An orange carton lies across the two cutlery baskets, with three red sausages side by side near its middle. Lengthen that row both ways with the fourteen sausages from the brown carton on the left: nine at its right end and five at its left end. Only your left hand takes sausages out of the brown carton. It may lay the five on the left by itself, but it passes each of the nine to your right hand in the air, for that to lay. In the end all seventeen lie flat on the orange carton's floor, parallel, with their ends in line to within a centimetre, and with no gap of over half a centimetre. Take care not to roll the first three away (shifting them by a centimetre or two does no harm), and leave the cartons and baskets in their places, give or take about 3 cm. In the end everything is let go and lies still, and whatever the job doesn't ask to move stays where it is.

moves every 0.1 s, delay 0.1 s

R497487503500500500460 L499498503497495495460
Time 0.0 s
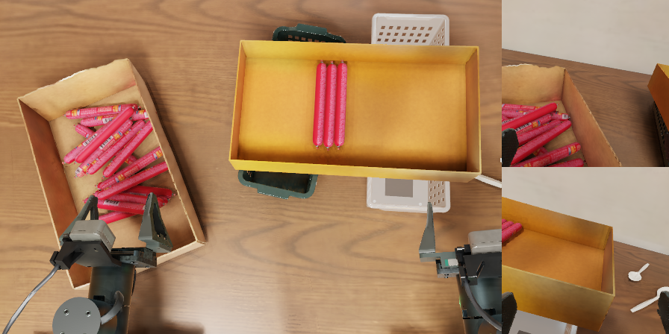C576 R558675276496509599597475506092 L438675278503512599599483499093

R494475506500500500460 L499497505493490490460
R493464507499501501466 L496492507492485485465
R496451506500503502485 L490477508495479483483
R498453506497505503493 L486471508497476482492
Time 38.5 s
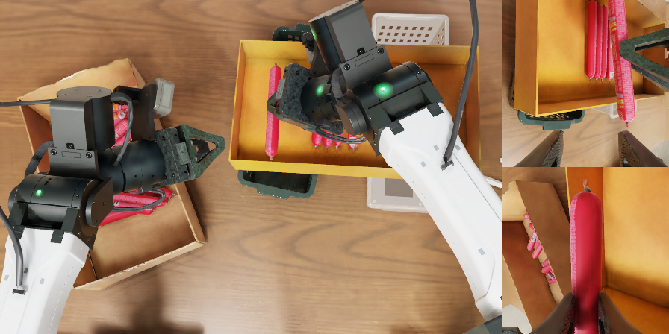C576 R494671309440578520577562488015 L472664294569563536570429493036

R537472505511500490500 L467505514511515514500
R539474507512499489500 L465506515512516514500
R541478506512499487500 L462506515512517515500
R538481506512499488500 L464507515511515514500
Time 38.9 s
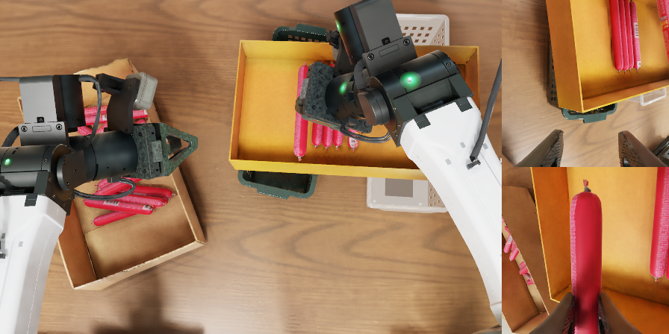C576 R505670309451585521584552487015 L462667296565570530576438480036

R540482507512499487500 L462509515511516516500
R542484505511499486500 L458510514510516517500
R540484505510499487500 L460510515509515516500
R542485504510499486500 L459512514509515517500
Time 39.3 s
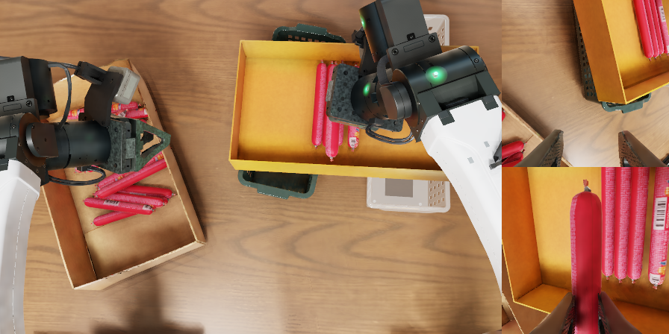C576 R516671309463590523591540489015 L451670299560576527579450465036

R544487503509499485500 L457513513508516518500
R541487502508499486500 L459512512507514517500
R543490501508499485500 L457514512507514517500
R545492500507499484500 L455515511506515518500
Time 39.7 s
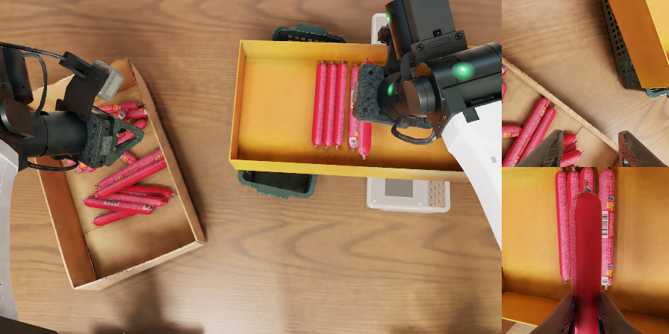C576 R527672310476594525596528490015 L440673302552582525580464452036

R542493498506499485500 L458513510505513516500
R534498500505500486500 L456515510505514517500
R524501501504500487500 L457514509504514516500
R518502502504500488500 L458514509504513516500
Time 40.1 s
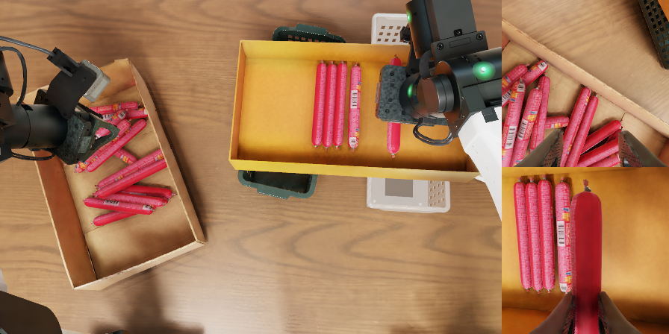C576 R537672310488595528599515491015 L429677306543587525577480440036

R510501504504500490500 L462513507503511513500
R504501504503499493500 L468511505502509511500
R500502504502499495500 L471509506501507509500
R497503504502499496500 L475507507501506507500
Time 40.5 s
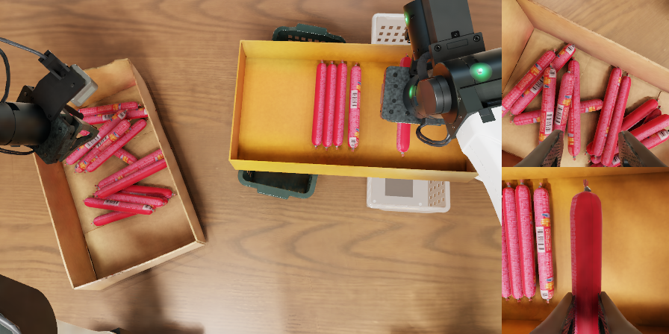C576 R540673311496595529599507491015 L420680307535590524573490432036

R497503504502500497500 L478506507501504506500
R498502504502500497500 L480506505501503505500
R498501504 L481506505501503505500
R498502504 L481506506500503504500
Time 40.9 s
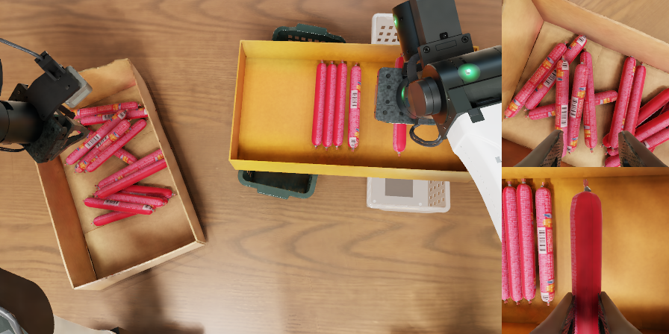C576 R538674311498595530600504492015 L416682308532592524570494429036

R497501505 L481506506500502504500
R498499505 L483505506500502504500
R499498505 L487504504500501503500
R499497505503501499500 L489503504
